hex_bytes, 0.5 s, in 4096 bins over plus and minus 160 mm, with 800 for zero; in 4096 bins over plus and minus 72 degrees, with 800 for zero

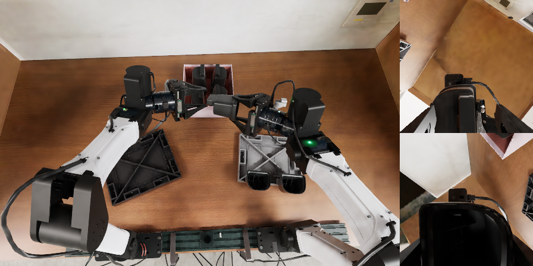R 94 544 293, -81 31 50, -4 82 -58, 62. L 3 549 330, 94 23 26, 4 -82 57, 49. Camera 794, -1 93 37, 100 1 0

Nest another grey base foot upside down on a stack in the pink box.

8027FC8038018038026B57A28028C88117CC7FE7F0
